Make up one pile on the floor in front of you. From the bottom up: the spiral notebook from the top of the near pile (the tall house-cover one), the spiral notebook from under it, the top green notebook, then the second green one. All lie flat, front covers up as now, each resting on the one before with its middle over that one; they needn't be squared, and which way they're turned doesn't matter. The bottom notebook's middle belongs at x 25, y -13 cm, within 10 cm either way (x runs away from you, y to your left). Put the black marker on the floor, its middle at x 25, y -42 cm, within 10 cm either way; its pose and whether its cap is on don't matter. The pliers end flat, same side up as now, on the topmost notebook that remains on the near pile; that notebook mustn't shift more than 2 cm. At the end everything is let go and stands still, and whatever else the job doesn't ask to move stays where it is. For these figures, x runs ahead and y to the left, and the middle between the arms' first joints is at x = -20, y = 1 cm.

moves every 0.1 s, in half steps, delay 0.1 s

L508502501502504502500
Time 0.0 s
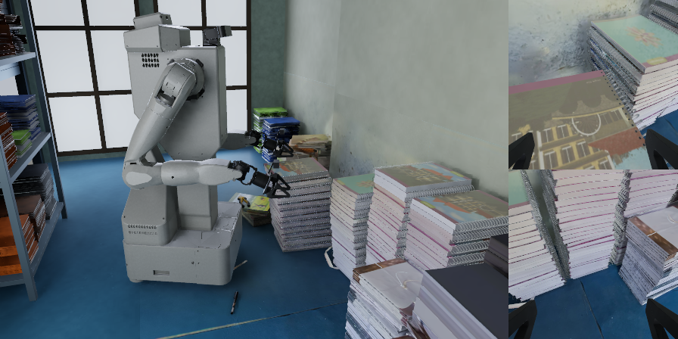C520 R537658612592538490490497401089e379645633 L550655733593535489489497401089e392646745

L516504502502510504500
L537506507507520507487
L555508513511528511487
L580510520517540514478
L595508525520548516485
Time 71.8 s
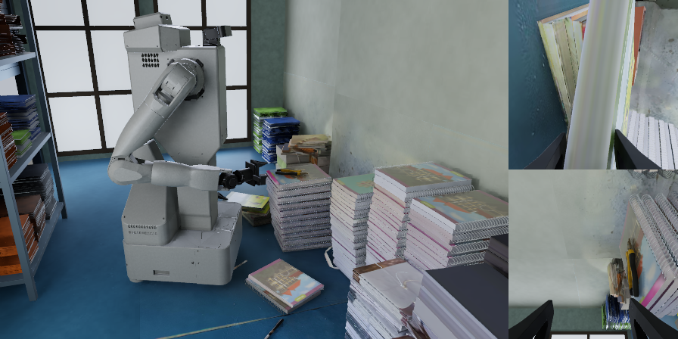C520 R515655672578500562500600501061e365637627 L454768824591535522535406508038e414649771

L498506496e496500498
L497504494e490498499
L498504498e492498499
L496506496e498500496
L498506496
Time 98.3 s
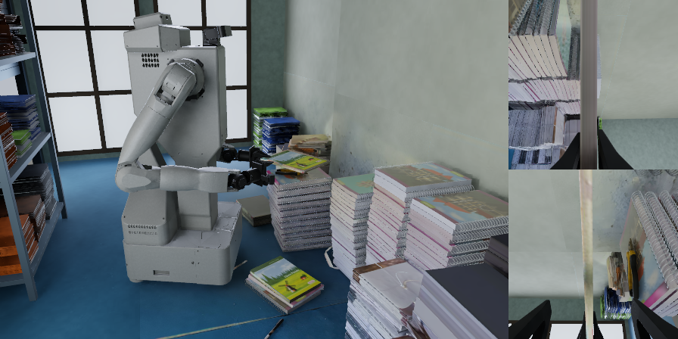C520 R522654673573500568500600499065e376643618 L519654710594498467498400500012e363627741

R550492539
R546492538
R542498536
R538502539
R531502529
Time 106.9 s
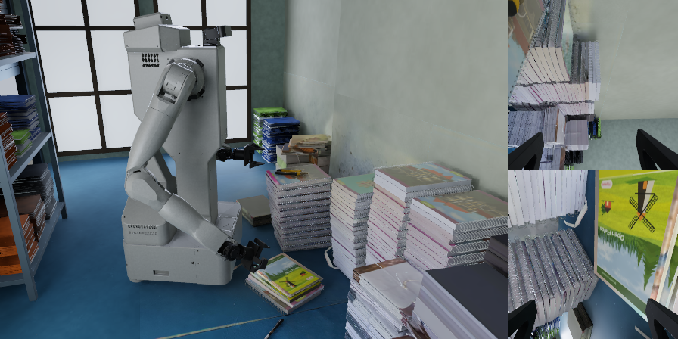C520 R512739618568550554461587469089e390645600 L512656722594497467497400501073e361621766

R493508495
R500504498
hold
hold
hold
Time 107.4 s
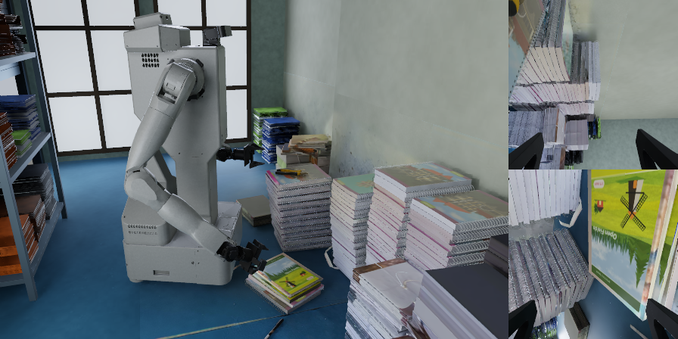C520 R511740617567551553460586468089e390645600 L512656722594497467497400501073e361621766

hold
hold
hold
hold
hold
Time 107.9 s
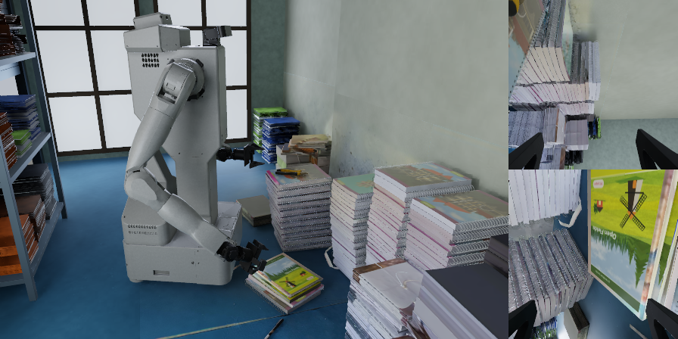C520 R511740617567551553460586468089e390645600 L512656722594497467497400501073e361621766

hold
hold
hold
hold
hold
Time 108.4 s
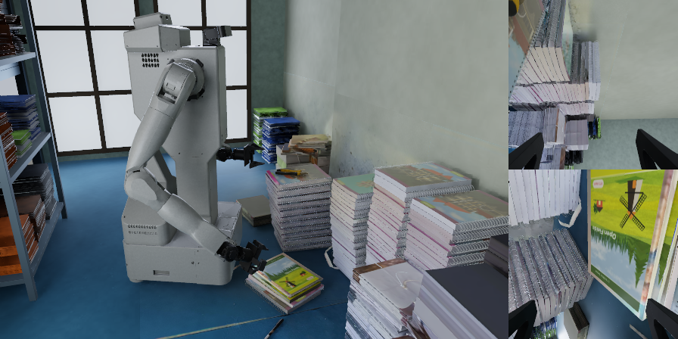C520 R511740617567551553460586468089e390645600 L512656722594497467497400501073e361621766

hold
hold
hold
hold
hold
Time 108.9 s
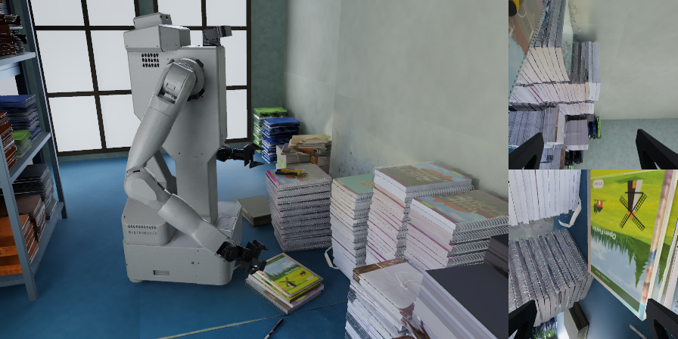C520 R511740617567551553460586468089e390645600 L512656722594497467497400501073e361621766

done
